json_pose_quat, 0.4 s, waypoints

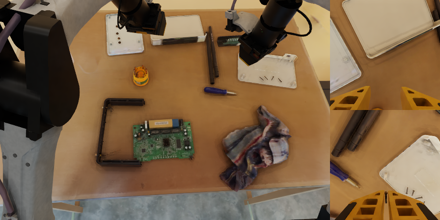R 424 -198 78, 4 4 -100, 59 -80 -1, 3. L 511 56 99, 29 -33 -90, -36 -91 21, 32. Camera 43 53 562, 44 -4 -90, -5 -100 2
{"right": {"position": [0.424, -0.198, 0.078], "rotation": [0.013, -0.949, -0.313, -0.023], "gripper": 0.003}, "left": {"position": [0.511, 0.056, 0.099], "rotation": [0.142, 0.960, -0.163, 0.177], "gripper": 0.032}}

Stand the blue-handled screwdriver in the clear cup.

{"right": {"position": [0.428, -0.235, 0.055], "rotation": [-0.006, -0.941, -0.336, -0.031], "gripper": 0.000}, "left": {"position": [0.441, -0.019, 0.114], "rotation": [0.168, 0.797, -0.534, 0.226], "gripper": 0.033}}
